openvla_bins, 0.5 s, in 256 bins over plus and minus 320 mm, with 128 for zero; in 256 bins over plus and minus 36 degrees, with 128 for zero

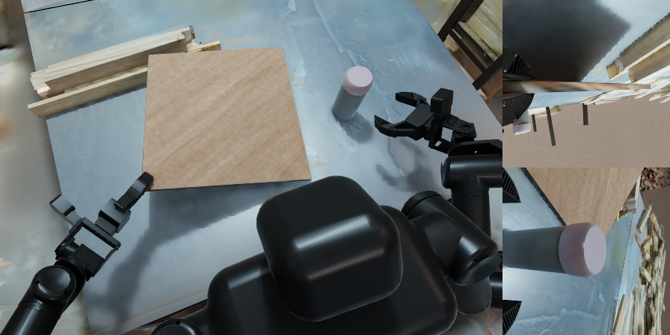R 366 -175 1012, -64 -46 61, 71 -66 25, 94. L -261 30 896, 48 -71 52, 36 -38 -85, 14. Camera 1033, 0 -35 -94

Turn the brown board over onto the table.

128 128 128 128 128 128 255 121 141 160 113 146 115 66
